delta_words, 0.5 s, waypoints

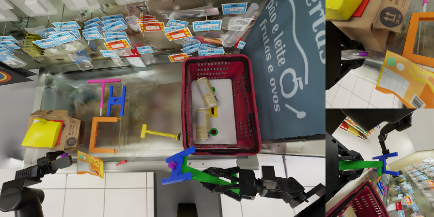R 66 642 -104, -96 27 6, 17 39 90, 29. L -667 862 -42, -23 95 23, 20 27 -94, 30. Camera 882, -13 96 24, 99 13 0

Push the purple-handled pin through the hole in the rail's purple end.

R right 0 close 29 L right 3 up 1 away 3 tipaway 0 open 1
